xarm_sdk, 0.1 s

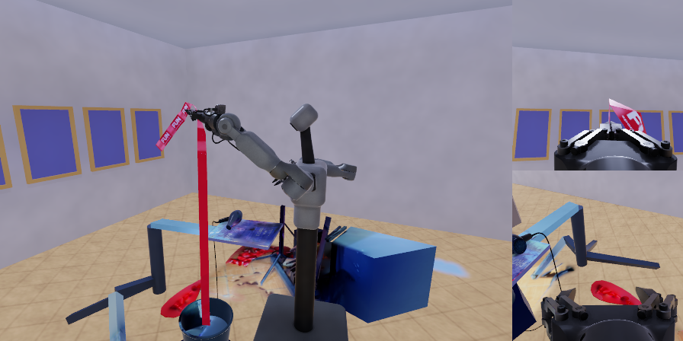R 297 -464 191, 77 29 -57, 35 -94 1, 89. L 533 456 758, 89 -39 25, -41 -91 1, 2. Camera -98 1584 738, 25 -95 -21, -97 -26 0
right.set_servo_cartesian([296.9, -464.1, 191.2, 179.3, -54.9, 21.3])
right.set_gripper_position(850)
left.set_servo_cartesian([533.0, 455.7, 757.8, 1.2, -75.8, 154.7])
left.set_gripper_position(23)

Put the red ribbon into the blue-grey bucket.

left.set_servo_cartesian([532.1, 450.7, 724.9, 0.4, -77.7, 158.0])
left.set_gripper_position(0)
